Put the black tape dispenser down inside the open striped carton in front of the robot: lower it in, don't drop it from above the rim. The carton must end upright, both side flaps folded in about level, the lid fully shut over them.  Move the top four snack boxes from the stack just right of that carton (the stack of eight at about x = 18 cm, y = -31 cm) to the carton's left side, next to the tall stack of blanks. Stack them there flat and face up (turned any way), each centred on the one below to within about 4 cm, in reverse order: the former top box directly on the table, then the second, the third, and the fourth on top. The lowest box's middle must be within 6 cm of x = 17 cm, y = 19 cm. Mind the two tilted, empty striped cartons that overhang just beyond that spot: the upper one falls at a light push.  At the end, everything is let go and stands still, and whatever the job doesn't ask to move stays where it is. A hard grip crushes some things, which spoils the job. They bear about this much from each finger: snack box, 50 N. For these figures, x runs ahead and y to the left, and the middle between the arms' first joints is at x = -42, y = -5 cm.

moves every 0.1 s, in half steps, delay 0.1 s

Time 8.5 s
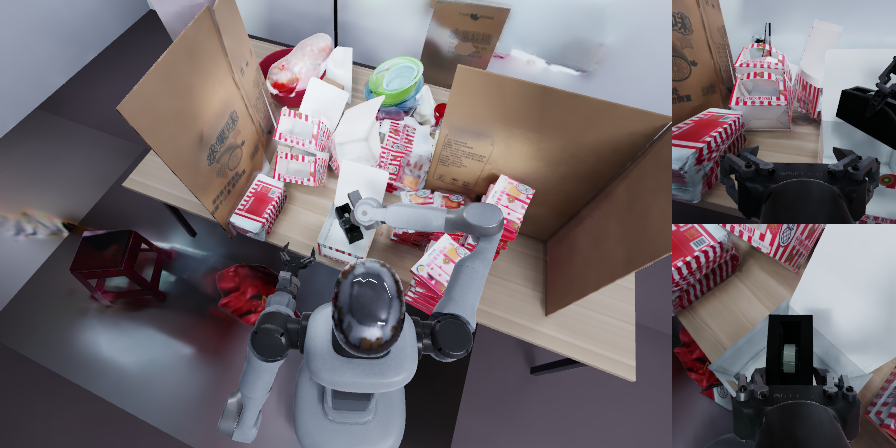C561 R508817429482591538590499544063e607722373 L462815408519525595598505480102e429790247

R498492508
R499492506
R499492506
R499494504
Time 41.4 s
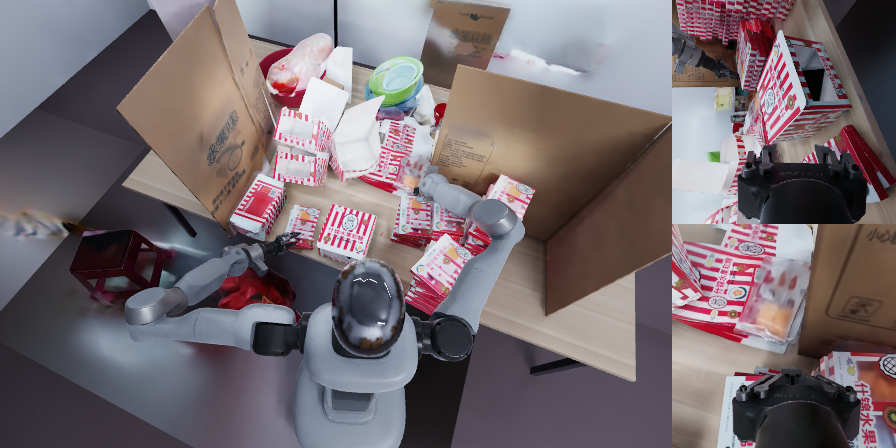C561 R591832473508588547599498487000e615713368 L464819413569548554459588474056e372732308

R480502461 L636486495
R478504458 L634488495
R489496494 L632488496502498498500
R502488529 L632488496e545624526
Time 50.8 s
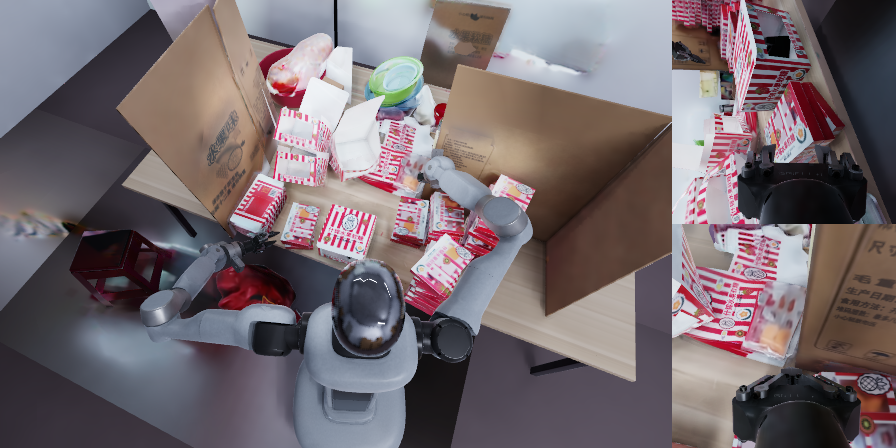C561 R592814478507588546599499487000e617707365 L435838423570548552459588475056e374746311

L496504499
L496504499
L496504499
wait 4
R500532498500506500500 L517476487
R503562497500510500500 L536450475
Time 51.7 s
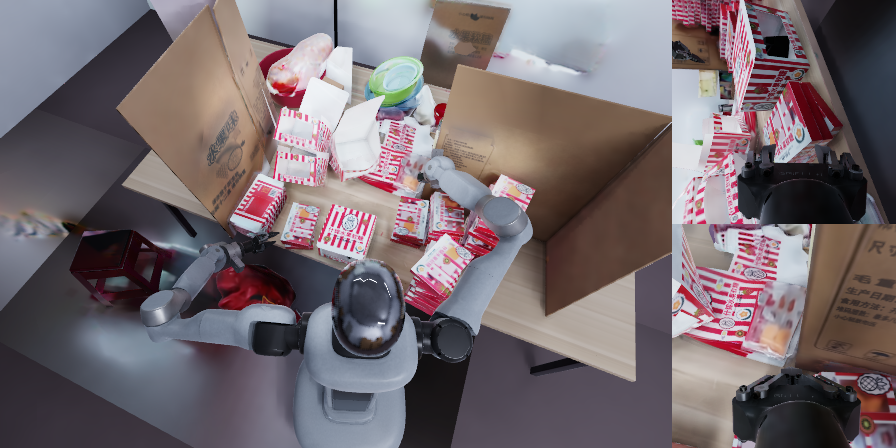C561 R592814478508588547599499486000e616708365 L435838423570548552459587474056e374744310

R500596490498512500500 L564424461502502498500
R502608490498516500500 L586412453
R500600490498510500500 L612426455501500496500
R500584492e495560511 L631442463501498496500
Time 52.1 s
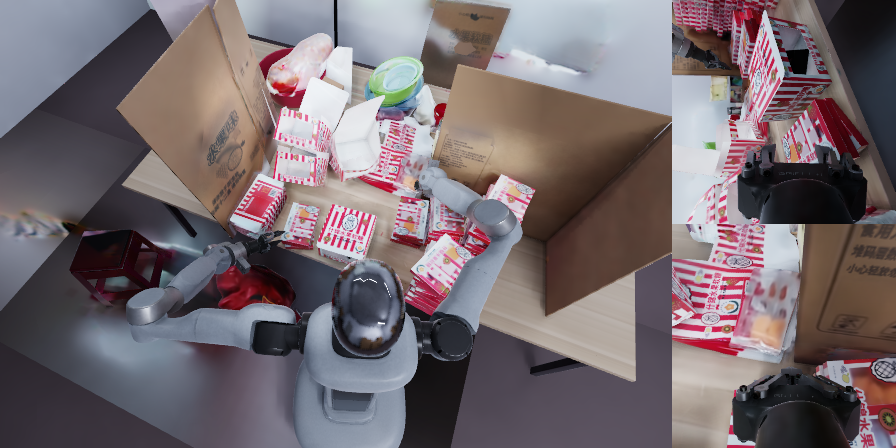C561 R593831477512588546597499477000e614716369 L446823418569548554459588475056e372732308

R496544481e513532495 L646468471498498498500
R490518463 L645478483500496498500
R480500461 L649482492503494497500
R475498464 L646486495501494496500
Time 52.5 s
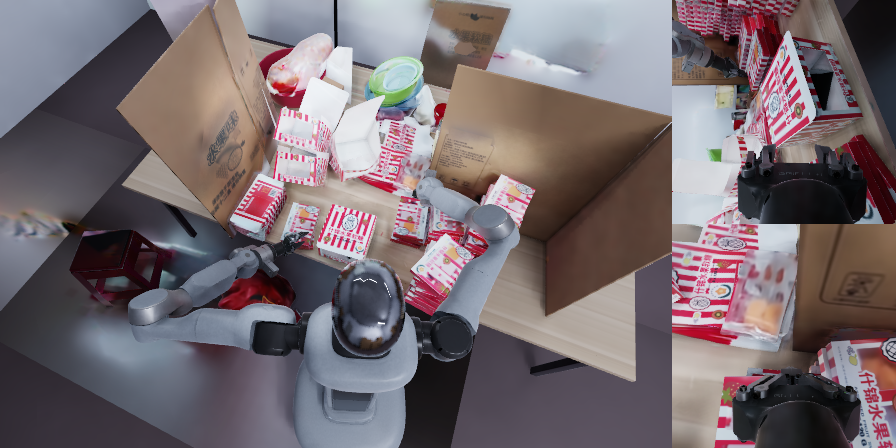C561 R592839473513588546597498476000e616721368 L472819414566548557460588472056e373736309

R473502463 L644486497501494496500
R474504461 L640486498503492497500
R486500491e507510495 L640488496502492498500e566648527
R499494522e495516505 L640490496500492498500e583648533
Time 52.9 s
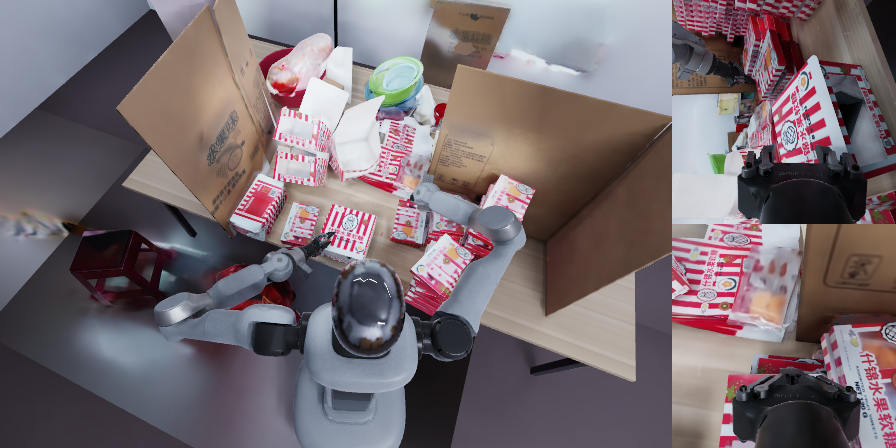C561 R589838468513588546597498477000e618719366 L499819413563548561462588470056e380761315

R512460537 L635488499501492496500
R515426536 L635492499500492498500
R515402536 L633496499500492498500
R517396536 L635500499500492498500e635598536
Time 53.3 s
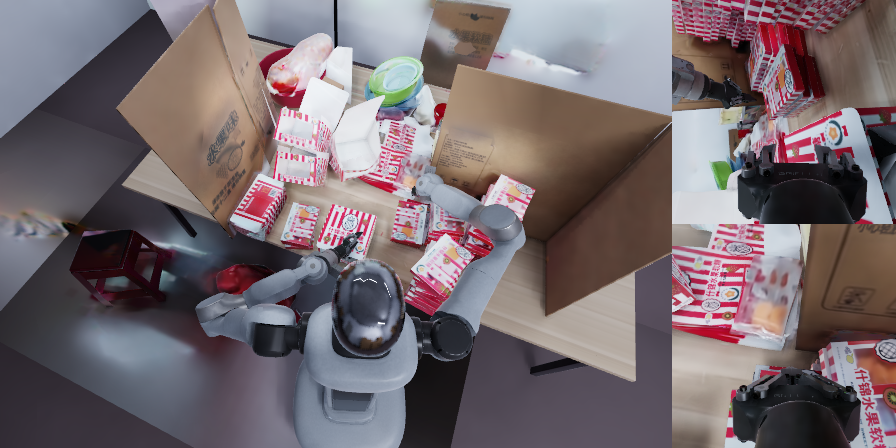C561 R590830473512589545597498477000e618718366 L527818413559547565465588468056e400787323

R514414530 L621528506500492500500e636590514
R511430525e503484495 L612554512498494500500
R504466511e505498497 L572580518
R501486506 L544578522e564536471
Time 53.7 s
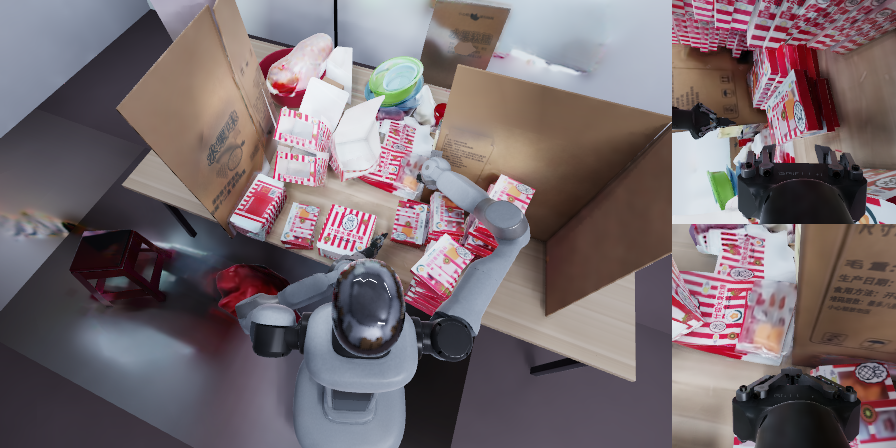C561 R593814478512588545597498477000e619712365 L552823414557546567467589467056e425803327

L513552515e536524467
L501524504
L494500507
L497496503
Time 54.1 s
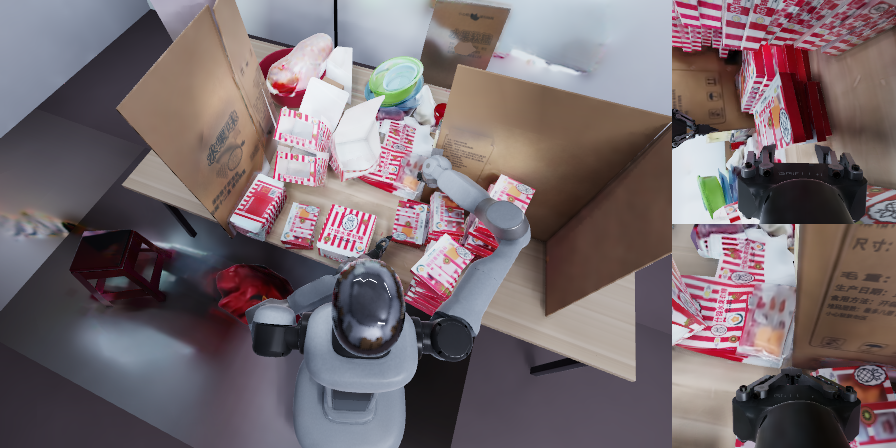C561 R593813478512588546597499477000e619712365 L555832416557547567467588466056e432807324

L497496503
L497496503
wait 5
L513510515
L527520528
L530524533
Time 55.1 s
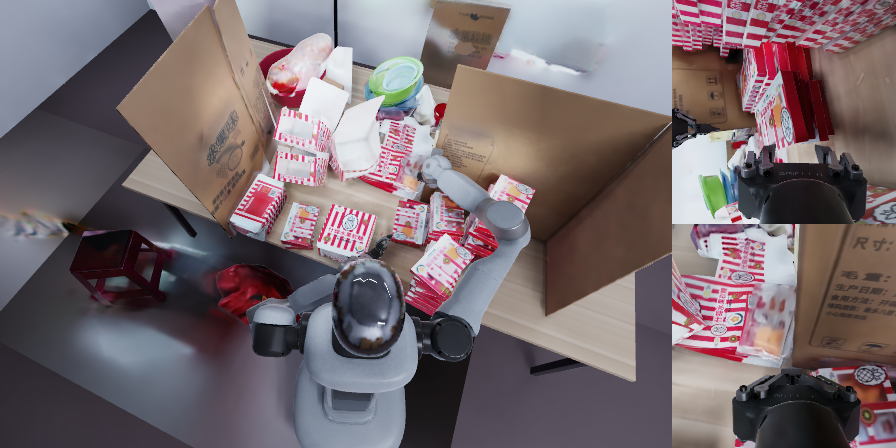C561 R593813478512588546597499477000e619712365 L557832418557547568467588467056e433807325

L526524532e540510503
L524520532e538508502
L522522529
L511506517505498495494
